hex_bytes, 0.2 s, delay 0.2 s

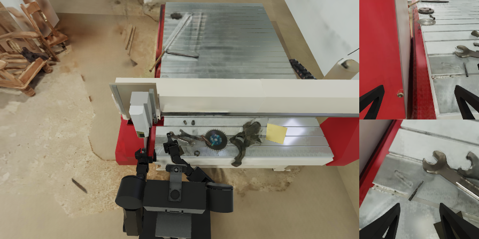R -58 1288 630, -20 74 64, 96 0 29, 54. L -214 1272 572, 5 35 94, 100 0 -6, 99. Camera 1351, 1 83 55, 100 -1 0

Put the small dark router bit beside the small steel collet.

7F07F18018037FB7F7719800800800800800800026
